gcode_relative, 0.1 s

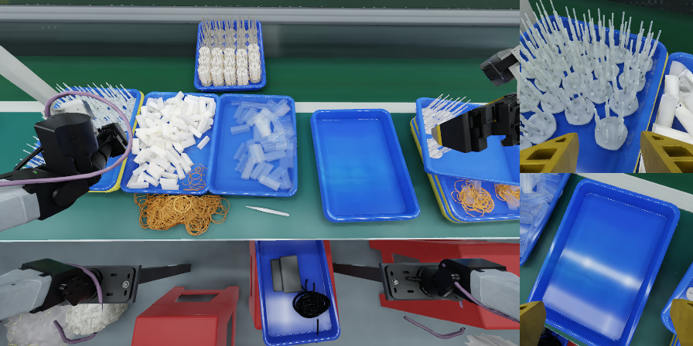R 274 -343 261, 44 33 -84, 42 -90 -13, 83. L 351 395 113, 80 34 -50, 39 -92 0, 43. Camera 58 10 576, 37 -1 -93, -1 -100 1

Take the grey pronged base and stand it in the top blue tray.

T1 G91 G1 X0.0 Y0.0 Z0.0 A0.0 B0.0 C0.0 S82.9
T2 G91 G1 X0.3 Y0.1 Z0.6 A0.0 B-0.2 C0.1 S43.2
